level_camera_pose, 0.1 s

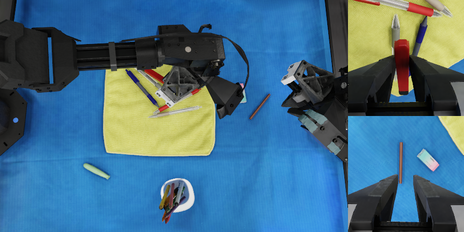R 254 624 161, -38 93 0, -75 -31 59, 15. L 9 704 236, -35 94 0, -60 -22 -77, 12. Camera 791, 1 98 22, 100 -2 0
R563656290462593500425469559015 L502676309465594500440478423012

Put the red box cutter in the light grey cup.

R563656290462593500425469559016 L502662296474594476423465446000
